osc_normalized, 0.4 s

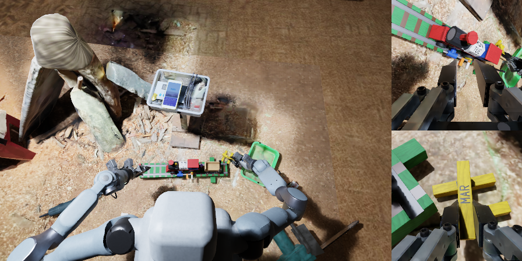R 481 -254 36, 40 53 -75, 82 -58 2, 15. L 318 244 337, 40 -44 -81, 39 -71 58, 19. Camera 25 -30 1568, 40 1 -92, 3 -100 0

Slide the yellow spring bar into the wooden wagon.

[-0.017, -0.001, 0.248, 0.017, 0.000, 0.083, 1.00, 0.061, -0.283, 0.125, 0.143, 0.005, -0.089, 0.67]
